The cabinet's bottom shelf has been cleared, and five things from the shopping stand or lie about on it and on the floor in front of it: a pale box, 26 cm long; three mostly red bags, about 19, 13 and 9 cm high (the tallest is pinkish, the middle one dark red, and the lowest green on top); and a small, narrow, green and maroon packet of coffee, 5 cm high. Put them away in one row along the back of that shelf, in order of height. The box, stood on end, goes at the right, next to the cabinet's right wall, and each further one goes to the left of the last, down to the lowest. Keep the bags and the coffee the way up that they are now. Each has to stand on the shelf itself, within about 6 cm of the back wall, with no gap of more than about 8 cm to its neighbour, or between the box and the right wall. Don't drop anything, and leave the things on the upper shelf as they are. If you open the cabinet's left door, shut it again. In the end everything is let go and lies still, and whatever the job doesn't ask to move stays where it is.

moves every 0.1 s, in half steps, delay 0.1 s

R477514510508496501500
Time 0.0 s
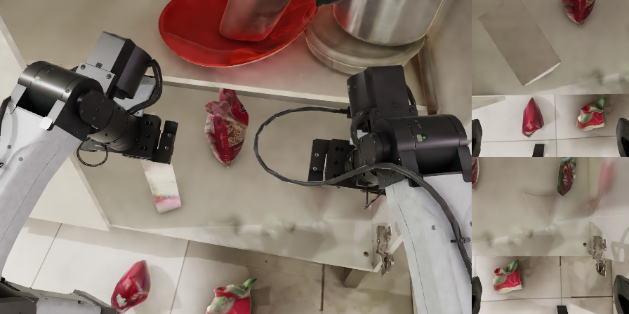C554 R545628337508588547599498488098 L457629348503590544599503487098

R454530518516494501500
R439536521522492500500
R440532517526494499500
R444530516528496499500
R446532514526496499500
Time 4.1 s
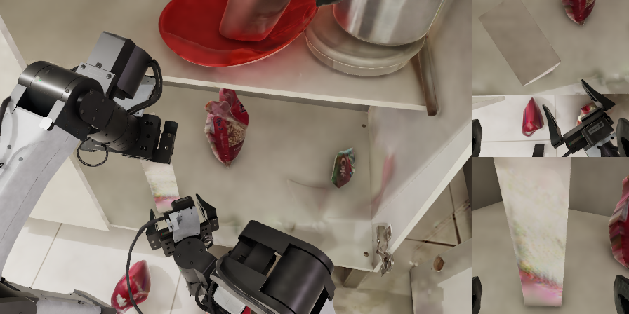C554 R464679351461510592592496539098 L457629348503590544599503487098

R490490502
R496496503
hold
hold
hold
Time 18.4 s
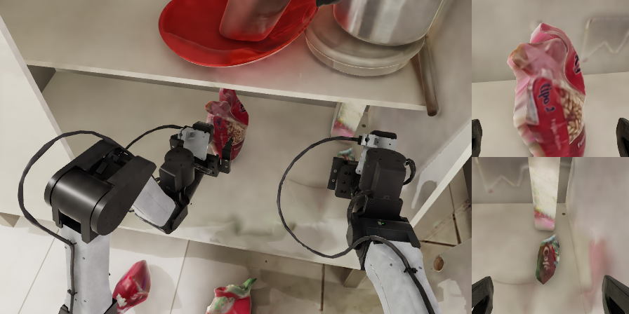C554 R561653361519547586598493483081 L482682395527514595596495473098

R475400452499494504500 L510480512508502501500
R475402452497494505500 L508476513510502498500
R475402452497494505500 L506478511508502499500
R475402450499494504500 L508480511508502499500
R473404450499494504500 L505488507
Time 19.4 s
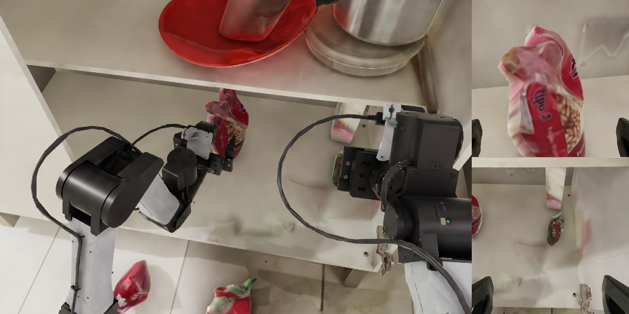C554 R554622340511563577599496489081 L484681397529510595596496472098

R486458464494498503500
R486452464496498503500
R490462475
R490468479502498502500
R490476475498498500500
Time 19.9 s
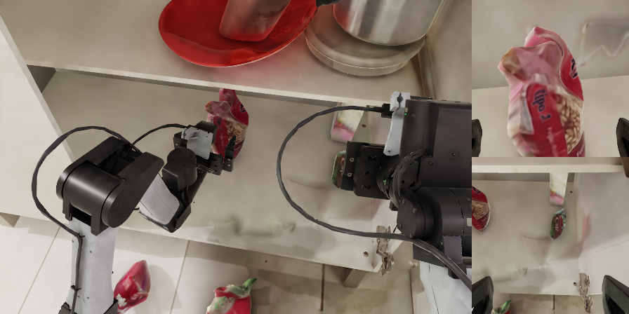C554 R552615335509567574599497490081 L484681397529510595596496472098

R490474475
R490474477500498500500
R494478479
R495478481500498500500
R495480481
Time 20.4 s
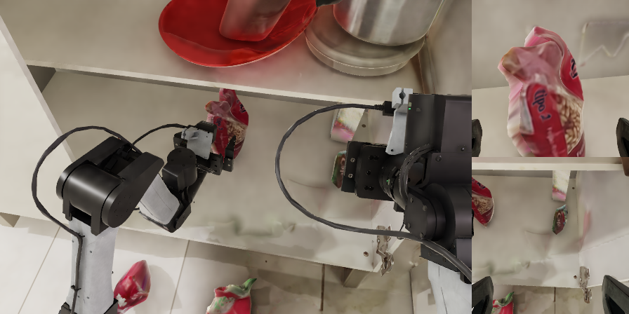C554 R550611332508569572600497492081 L484681397529510595596496472098

R493480481500498500500
R493484483
R496488487
R498492488
R498494488
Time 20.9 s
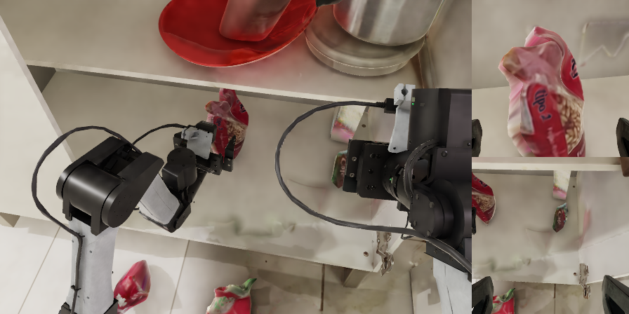C554 R550609331507570571600497493081 L484681397529510595596496472098

R498494488
R498494488
R496494490
R499494492
R501494494
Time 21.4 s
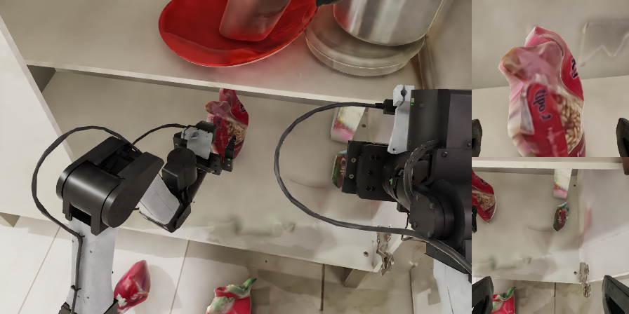C554 R550609330507570571600497493081 L484681397529510595596496472098

R501496496
hold
hold
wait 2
L508496521
L513494542
